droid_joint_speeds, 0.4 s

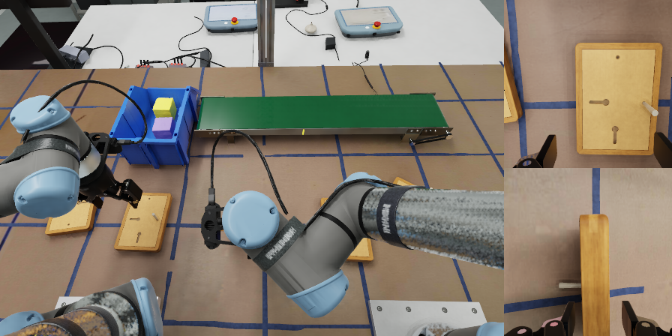R joints 138 -85 132 -152 -105 -44, 271 18 102, 38 1 -92, 92 2 38, 45. L joints -70 -71 -142 -57 92 21, 315 357 121, 0 0 -100, 0 -100 0, 88. Camera 3 -7 746, 56 4 -83, 2 -100 -4

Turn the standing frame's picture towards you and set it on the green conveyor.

[0.01, 0.00, 0.00, 0.00, 0.00, 0.01, 0.94, 0.00, 0.00, 0.00, 0.00, 0.00, 0.00, 0.00]
